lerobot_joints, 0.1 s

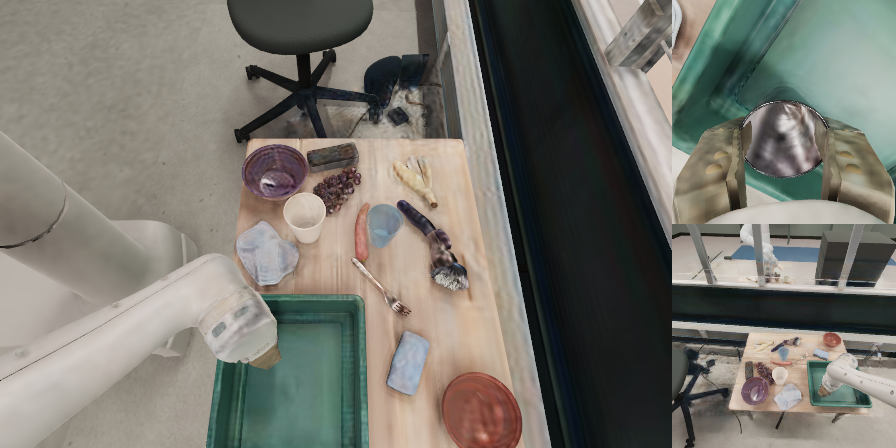R joints -40 42 63 99 -43 62 5, 409 -237 81, 1 0 -100, 55 -83 1, 87. Camera 535 -361 792, 4 45 -89, 100 -7 1
{"j1.pos": -40.1, "j2.pos": 42.4, "j3.pos": 62.5, "j4.pos": 99.2, "j5.pos": -42.9, "j6.pos": 61.9, "j7.pos": 4.8, "grip.pos": 57}

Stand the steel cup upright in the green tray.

{"j1.pos": -39.4, "j2.pos": 43.7, "j3.pos": 62.0, "j4.pos": 99.5, "j5.pos": -44.0, "j6.pos": 61.5, "j7.pos": 5.6, "grip.pos": 66}
